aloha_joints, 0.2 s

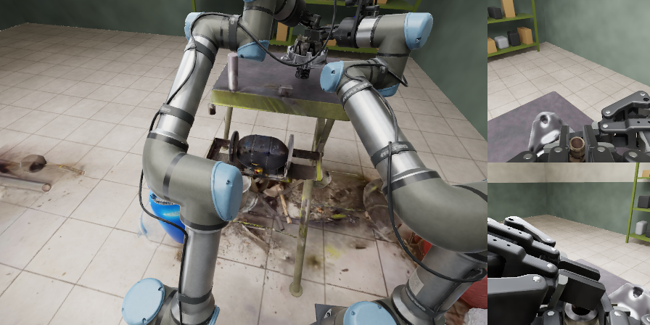R joints -75 -106 -61 -28 119 -8, 727 -118 1111, 70 68 -21, 70 -72 0, 31. L joints -103 -120 -29 -59 62 14, 727 -119 1132, 66 -65 -39, -70 -71 1, 15. Camera -96 37 1331, 68 5 -73, 9 -100 2
[-1.791, -2.099, -0.500, -1.034, 1.086, 0.242, 0.18, -1.309, -1.852, -1.071, -0.493, 2.078, -0.138, 0.35]

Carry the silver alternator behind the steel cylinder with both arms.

[-1.764, -2.091, -0.513, -1.036, 1.063, 0.257, 0.00, -1.283, -1.868, -1.052, -0.490, 2.054, -0.129, 0.01]
